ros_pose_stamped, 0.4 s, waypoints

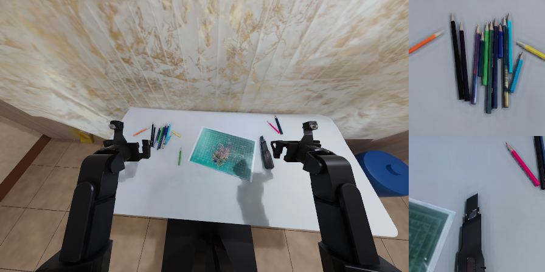R 432 -291 164, 73 0 -68, 0 -100 0, 99. L 435 295 164, 73 0 -68, 0 -100 0, 99. Base. Camera 218 27 594, 50 0 -87, 0 -100 0
right_pose: {position: {x: 0.4320, y: -0.2911, z: 0.1636}, orientation: {x: -0.918, y: -0.001, z: -0.397, w: 0.001}}
right_gripper: {position: 0.0993}
left_pose: {position: {x: 0.4351, y: 0.2951, z: 0.1644}, orientation: {x: 0.917, y: -0.001, z: 0.400, w: 0.002}}
left_gripper: {position: 0.0993}
base: {forward: 0.0000, left: 0.0000, turn_left: 0.000}

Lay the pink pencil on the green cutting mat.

right_pose: {position: {x: 0.4319, y: -0.2911, z: 0.1635}, orientation: {x: -0.915, y: -0.002, z: -0.403, w: -0.001}}
left_pose: {position: {x: 0.4353, y: 0.2953, z: 0.1645}, orientation: {x: 0.915, y: -0.003, z: 0.404, w: 0.000}}
base: {forward: 0.0147, left: 0.0002, turn_left: 0.000}
